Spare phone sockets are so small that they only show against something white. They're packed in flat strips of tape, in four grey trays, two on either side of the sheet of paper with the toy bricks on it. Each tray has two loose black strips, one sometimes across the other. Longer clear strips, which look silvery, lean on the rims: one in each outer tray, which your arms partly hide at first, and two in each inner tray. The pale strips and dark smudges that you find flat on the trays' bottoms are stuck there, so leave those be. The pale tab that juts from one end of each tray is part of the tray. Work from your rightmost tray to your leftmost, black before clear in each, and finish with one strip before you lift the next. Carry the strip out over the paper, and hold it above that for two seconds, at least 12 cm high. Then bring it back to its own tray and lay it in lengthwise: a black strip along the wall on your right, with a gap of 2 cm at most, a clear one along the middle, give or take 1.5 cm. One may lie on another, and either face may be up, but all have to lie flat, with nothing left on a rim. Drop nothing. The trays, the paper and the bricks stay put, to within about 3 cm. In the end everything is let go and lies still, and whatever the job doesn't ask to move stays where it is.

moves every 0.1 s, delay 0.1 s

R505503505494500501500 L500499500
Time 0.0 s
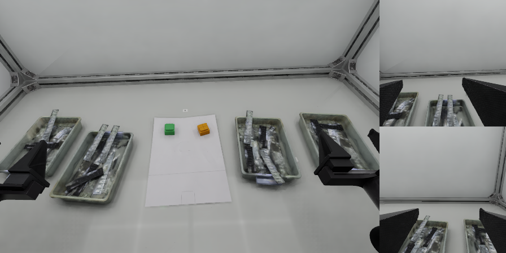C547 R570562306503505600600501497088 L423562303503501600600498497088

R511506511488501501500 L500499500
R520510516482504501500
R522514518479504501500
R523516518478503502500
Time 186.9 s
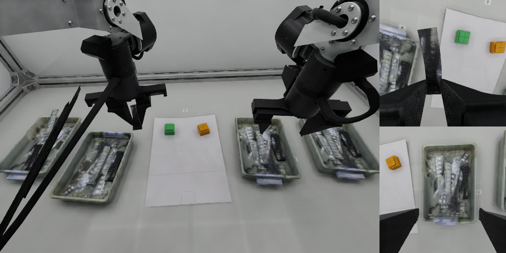C547 R550578319502598518600499491087 L468580329499600499598501517021

L527488499502513499490
L521489500502510499490
L511491500501506500490
L509493500501505500490
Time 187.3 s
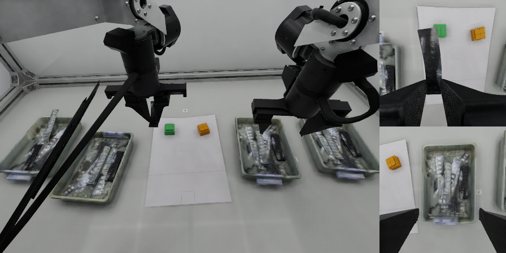C547 R550578319502598518600499491087 L478578328499600500600501501021

L509493500500505500490
L511493499501505500490
L509493500501505499490
L507493499501505499490
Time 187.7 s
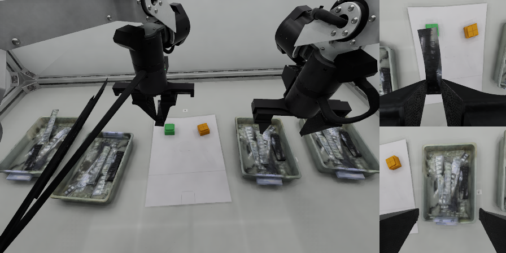C547 R550578319502598518600499491087 L481577328499600500600501494021

L506494500500504500490
L507494499500504500490
L507494500501503500490
L503494500
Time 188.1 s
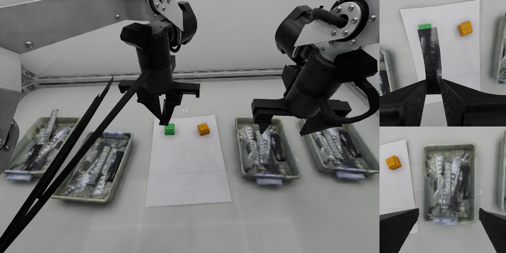C547 R550578319502598518600499491087 L484576328499600500599501489021

L501495499
L499496500
L499496500
L498496500
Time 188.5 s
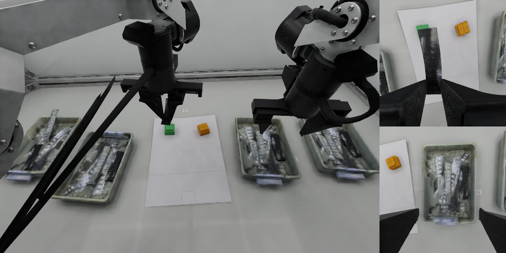C547 R550578319502598518600499491087 L485576328499600500599501488021

L498496499
L499496500
L499498500
hold
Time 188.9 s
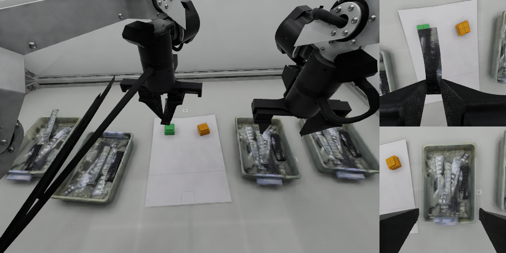C547 R550578319502598518600499491087 L485576328499600500599501488021

hold
hold
hold
hold
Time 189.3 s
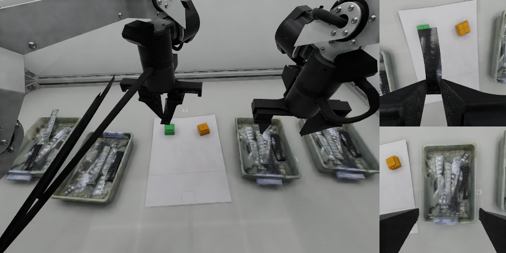C547 R550578319502598518600499491087 L485576328499600500599501488021

hold
hold
hold
hold
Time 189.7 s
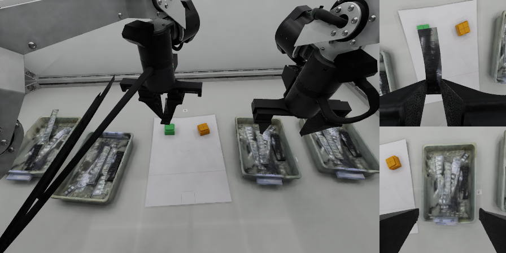C547 R550578319502598518600499491087 L485576328499600500599501488021

hold
hold
hold
hold
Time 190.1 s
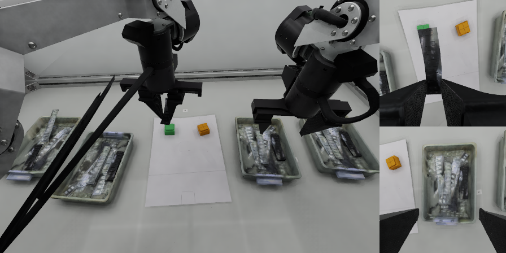C547 R550578319502598518600499491087 L485576328499600500599501488021

hold
hold
hold
hold
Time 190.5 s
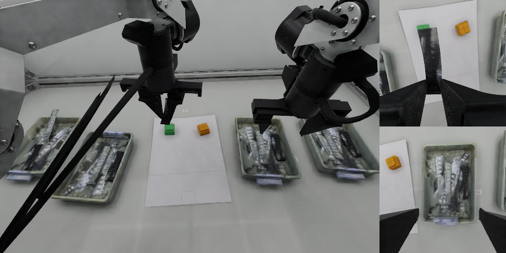C547 R550578319502598518600499491087 L485576328499600500599501488021

hold
hold
hold
hold
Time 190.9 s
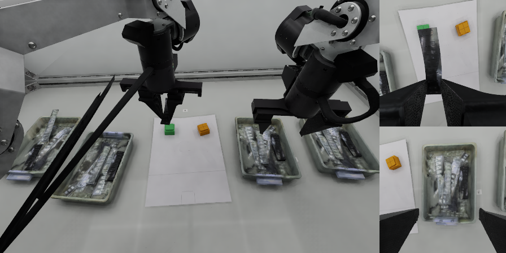C547 R550578319502598518600499491087 L485576328499600500599501488021

hold
L486503500
L472506500
L462509500499500500490
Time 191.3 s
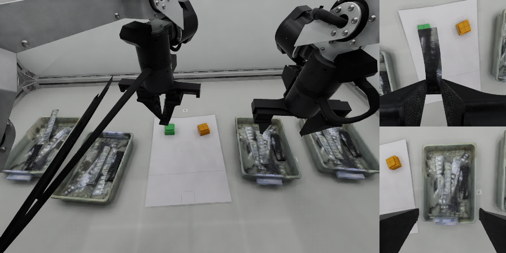C547 R550578319502598518600499491087 L482576328499600501599501486021

L461512499
L464512497
L464511497
L464510498
